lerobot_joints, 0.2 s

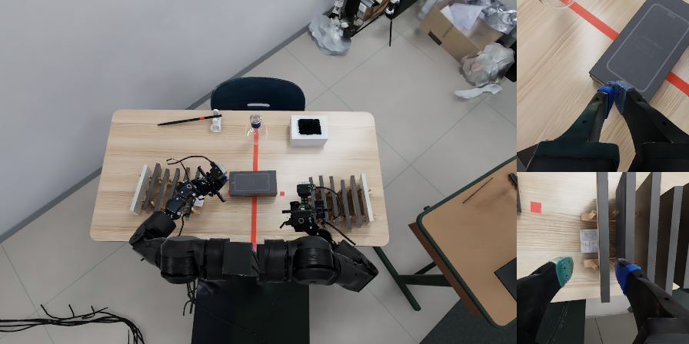R joints -10 47 -30 125 11 -44 -77, 210 -207 149, 44 -25 -87, 0 -96 27, 44. L joints -19 -42 45 80 -35 -25 19, 319 103 107, 46 -58 -68, -79 -62 0, 0. Camera -37 -37 1210, 33 1 -94, 1 -100 -1
{"right_j1.pos": -9.8, "right_j2.pos": 46.9, "right_j3.pos": -30.3, "right_j4.pos": 125.4, "right_j5.pos": 10.7, "right_j6.pos": -43.7, "right_j7.pos": -76.7, "right_grip.pos": 46, "left_j1.pos": -19.3, "left_j2.pos": -42.4, "left_j3.pos": 45.2, "left_j4.pos": 80.2, "left_j5.pos": -35.4, "left_j6.pos": -24.7, "left_j7.pos": 18.6, "left_grip.pos": 0}

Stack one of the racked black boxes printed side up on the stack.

{"right_j1.pos": -13.7, "right_j2.pos": 46.5, "right_j3.pos": -27.6, "right_j4.pos": 127.5, "right_j5.pos": 8.7, "right_j6.pos": -44.3, "right_j7.pos": -77.6, "right_grip.pos": 46, "left_j1.pos": -19.2, "left_j2.pos": -42.4, "left_j3.pos": 45.3, "left_j4.pos": 80.3, "left_j5.pos": -35.3, "left_j6.pos": -24.4, "left_j7.pos": 18.4, "left_grip.pos": 0}
